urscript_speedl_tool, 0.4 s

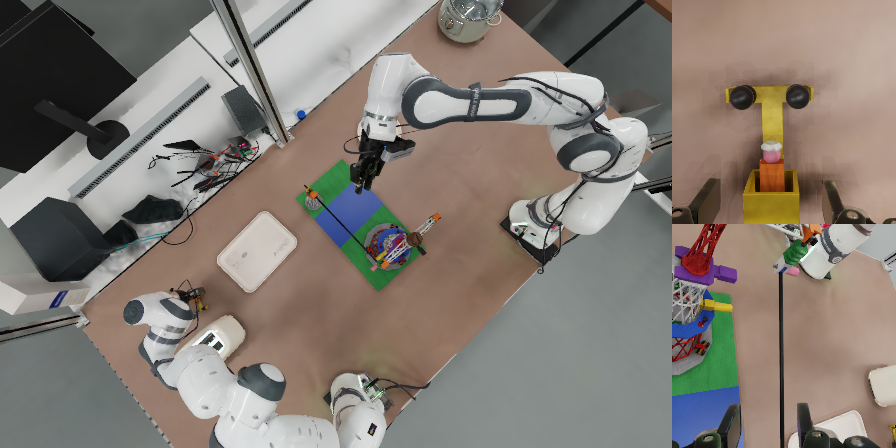R 76 798 221, -16 70 -70, -68 -59 -43, 39. L -599 1163 -141, 0 100 0, -89 0 -46, 67. Camera 1181, 0 99 14, 100 0 0

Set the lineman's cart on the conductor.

speedl(in_tool([0.000, 0.000, 0.000, 0.00, 0.00, 0.00]), a=5) # right
rq_move(136) # right
speedl(in_tool([0.002, -0.001, -0.001, 0.00, 0.00, 0.00]), a=5) # left
rq_move(173) # left
